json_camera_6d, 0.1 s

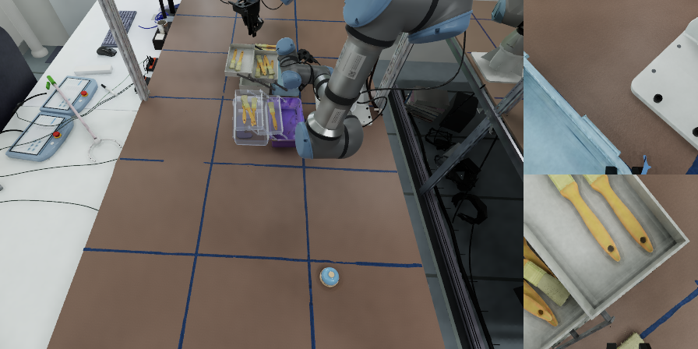R -49 -740 1507, -2 55 83, -75 -56 36, 22. L 188 -438 1444, 31 26 92, 67 63 -40, 16. Camera 1009, 2 -56 -83
{"right": {"position": [-0.049, -0.740, 1.507], "rotation": [-0.667, 0.612, -0.426, -0.745, -0.564, 0.356], "gripper": 0.022}, "left": {"position": [0.188, -0.438, 1.444], "rotation": [0.679, -0.734, -0.021, 0.666, 0.628, -0.402], "gripper": 0.016}}

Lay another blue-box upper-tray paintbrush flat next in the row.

{"right": {"position": [-0.092, -0.659, 1.453], "rotation": [-0.304, 0.788, -0.535, -0.952, -0.265, 0.151], "gripper": 0.022}, "left": {"position": [0.188, -0.438, 1.444], "rotation": [0.679, -0.734, -0.022, 0.666, 0.628, -0.401], "gripper": 0.000}}
